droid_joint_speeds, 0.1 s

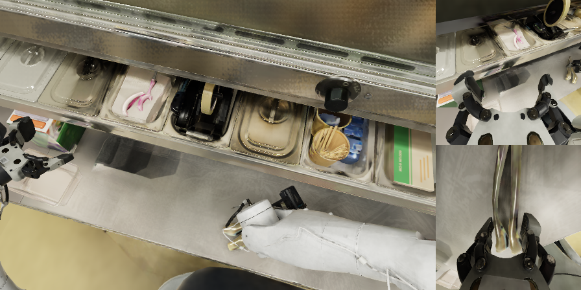R joints -142 80 138 -113 158 27 -49, 353 -57 25, 26 -8 -96, -72 -68 -14, 59. L joints 91 -55 -153 -121 1 -29 -82, 356 452 301, 89 -36 -29, -37 -93 1, 120. Camera 182 27 864, 41 11 -91, 26 -97 0

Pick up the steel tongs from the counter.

[-0.06, 0.16, 0.05, 0.20, 0.26, -0.02, -0.10, 0.83, 0.00, 0.00, 0.00, 0.00, 0.00, 0.00, 0.00, 0.00]
